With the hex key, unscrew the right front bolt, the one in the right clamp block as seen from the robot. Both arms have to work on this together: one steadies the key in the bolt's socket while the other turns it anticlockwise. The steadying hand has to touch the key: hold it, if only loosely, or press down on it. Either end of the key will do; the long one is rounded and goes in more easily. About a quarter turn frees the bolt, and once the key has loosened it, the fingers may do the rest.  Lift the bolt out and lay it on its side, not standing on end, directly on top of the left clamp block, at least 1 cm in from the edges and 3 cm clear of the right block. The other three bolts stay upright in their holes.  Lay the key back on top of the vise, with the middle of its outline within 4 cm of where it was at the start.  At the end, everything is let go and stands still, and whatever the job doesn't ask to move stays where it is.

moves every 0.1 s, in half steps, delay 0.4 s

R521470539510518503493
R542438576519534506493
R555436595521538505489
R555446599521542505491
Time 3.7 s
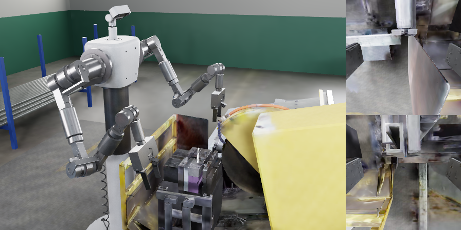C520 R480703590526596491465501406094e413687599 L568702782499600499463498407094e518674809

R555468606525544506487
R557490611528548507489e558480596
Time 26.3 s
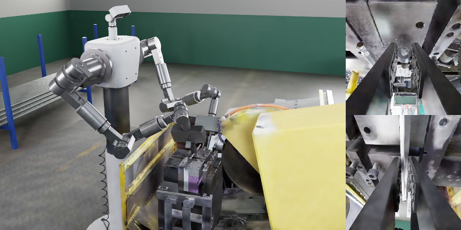C520 R529711681524589538407511535008e443679644 L543714697478577440594501466015e504680790

hold
R500510500 L499506503
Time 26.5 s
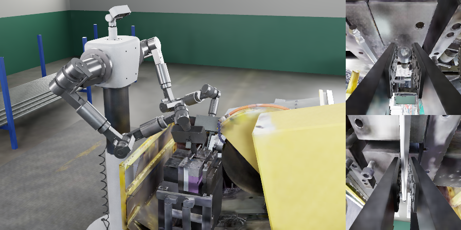C520 R529713683524589537407511535008e443679645 L543714697478577440594501466015e504680790

R500518500503502501493 L498512505497500499490
R500518500 L499510503
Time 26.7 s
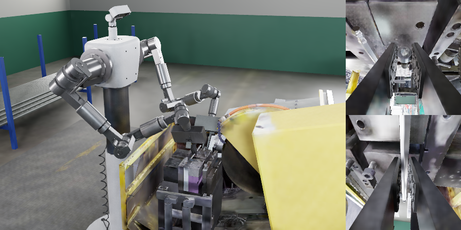C520 R529713683524589537407511535008e443679644 L543714697478577440594501466015e504680790

R500516500e499504479 L499510503e516500526
R500512500e502502476 L501508502e524496530
R499510498 L501508504
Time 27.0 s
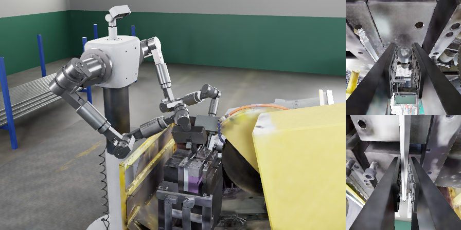C520 R530714683525589538407511535008e442680644 L543714698478577440594500466015e503680790

R499504498500500500516 L500504500500500500514
R500500500500500500516 L500502500500500500513
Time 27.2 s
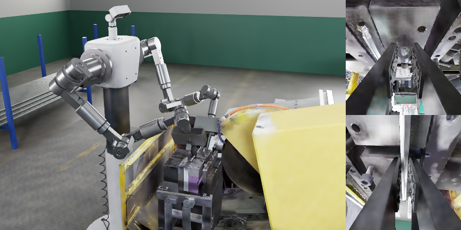C520 R530715683524589538407510536008e442680644 L543715698479577439594500466015e503681791

R500500500500500500506
hold
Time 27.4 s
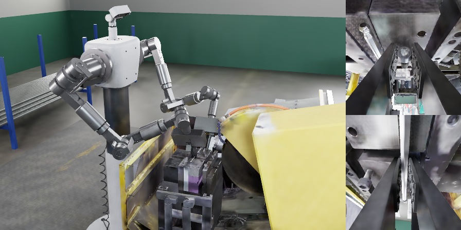C520 R529717683524589538407510536008e441681641 L543716698479577439594499466015e505681795

hold
hold
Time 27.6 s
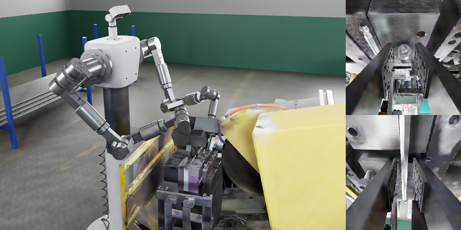C520 R530717683524589538407510536020e441681641 L543716698479577439594499466025e505681795

hold
hold
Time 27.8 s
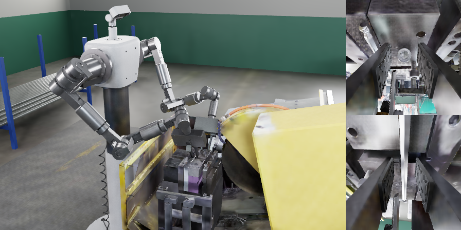C520 R530717683524589538407510536023e441681641 L543716698479577439594499466028e505681795

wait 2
R494464483 L502464518
R488428466 L507428536
R486422454500500500512 L511420547500500500508
R483426447500500500511 L511426554500500500508
R481432441500500500511 L512434562500500500510e535484538
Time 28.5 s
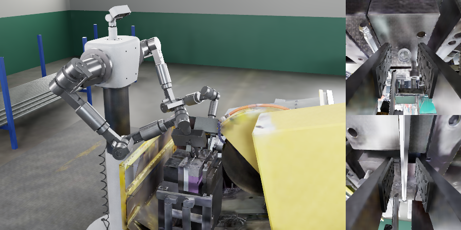C520 R529716682524589538407510535023e442680640 L543715699478577439594500466028e506680796

R479438437500500500508 L511438566500500500507e534484541
R476450428498500501510 L515450576500502500509
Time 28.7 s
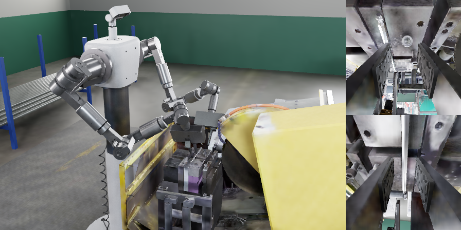C520 R528710680524589538407510535023e443680639 L543709702478577439594500466028e507680797

R473462420498500501508 L517462581500502500508
R485480452 L511482547
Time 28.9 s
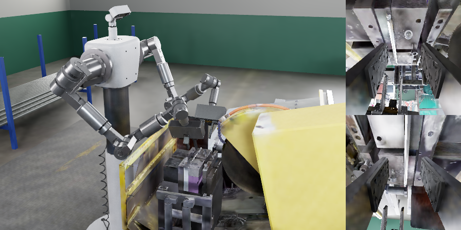C520 R525700672524589538407510535037e446678635 L544699709478576439594500466038e511678800

R496496489 L502496512
hold
